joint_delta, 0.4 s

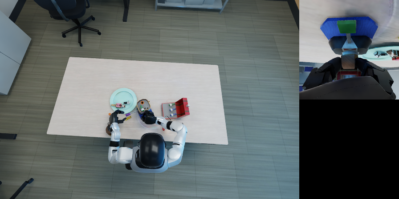R joints -75 -34 114 15 -65 32 -44, 302 48 78, 74 34 -59, -42 91 -1, 23, tips -9 67 130, -9 96 128, -47 41 57. L joints 0 27 9 -23 11 40 -3, 265 222 96, 37 -68 -63, 87 49 -1, 35, tips 4 62 124, 4 106 130, 45 46 56. Camera 65 16 1132, 32 1 -95, 8 -100 1

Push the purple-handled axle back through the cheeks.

R500500500500500500500477t500500500i500500500 L479475462526519496528494t500501500m500500500
